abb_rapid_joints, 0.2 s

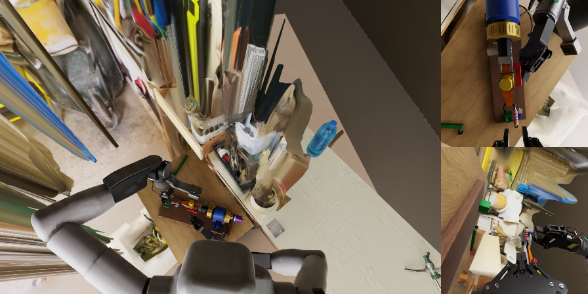R joints 26 26 -100 -92 -69 44 -23, 294 151 69, 63 76 12, -31 11 94, 0. L joints -119 54 132 -109 -27 28 -69, 346 233 127, -11 -2 -99, -96 25 10, 24. Camera 37 12 1202, 47 2 -88, 5 -100 1
T_ROB_R: MoveAbsJ [26.1,25.5,-99.7,-92.4,-69.0,43.9,-23.2], vmax, fine, tool0;
T_ROB_R: g_MoveTo 0.0;
T_ROB_L: MoveAbsJ [-118.9,54.4,132.1,-109.4,-27.1,28.0,-69.4], vmax, fine, tool0;
T_ROB_L: g_MoveTo 23.6;

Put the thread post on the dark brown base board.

T_ROB_L: MoveAbsJ [-119.2,54.7,132.0,-109.6,-27.2,28.0,-69.5], vmax, fine, tool0;
T_ROB_L: g_MoveTo 23.9;
